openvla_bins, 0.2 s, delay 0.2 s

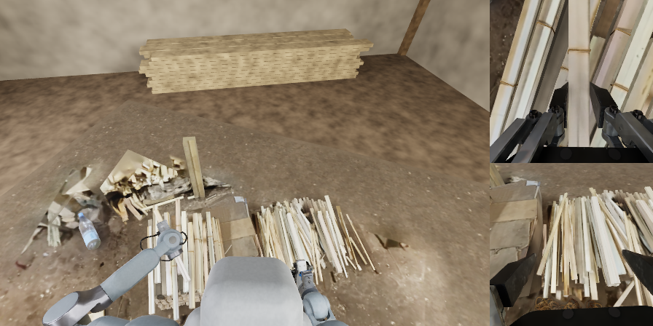R 234 479 1237, -10 -19 98, 99 -10 8, 101. L -357 385 1223, -26 31 91, 84 -39 37, 24. Camera 1463, 0 -70 -71

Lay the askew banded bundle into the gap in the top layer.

128 128 128 128 128 128 255 111 138 122 126 151 151 0
